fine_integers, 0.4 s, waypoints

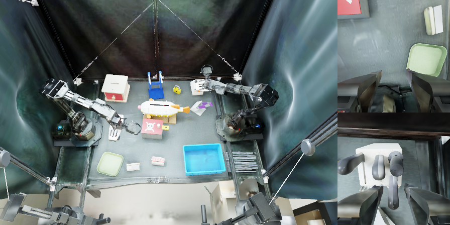R 253 -303 127, 59 3 -80, 6 -100 0, 31. L -101 231 167, 0 -1 -100, -98 18 0, 41. Camera -690 -14 1340, 53 -3 -85, -4 -100 1
25329,-30308,12652,-29696,-873,-9780,3060,-10115,23075,16658,20078,-24055,182,4098

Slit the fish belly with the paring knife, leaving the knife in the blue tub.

25625,-30369,12685,-29663,-551,-9787,0,-10167,22952,17111,20031,-23929,242,4026
